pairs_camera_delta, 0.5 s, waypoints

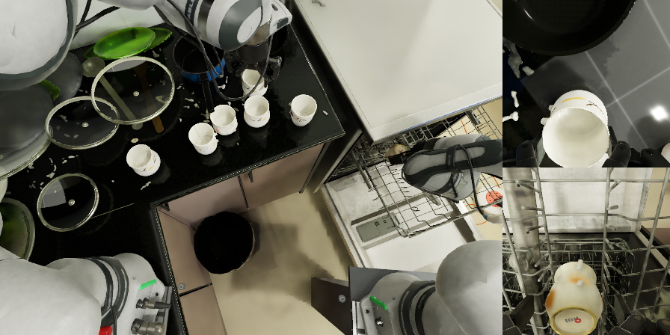R 555 -47 1058, -9 0 100, -94 33 -9, 89. L 7 -236 784, 4 35 94, 97 21 -12, 66. Camera 718, -4 -33 -94

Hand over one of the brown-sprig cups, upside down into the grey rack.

R: position x=+30 y=+38 z=-160 rotation rx=-18.3 ry=+7.2 rz=-1.9 grip=-1 | L: position x=-1 y=-22 z=-52 rotation rx=+1.3 ry=-0.3 rz=-0.2 grip=-40
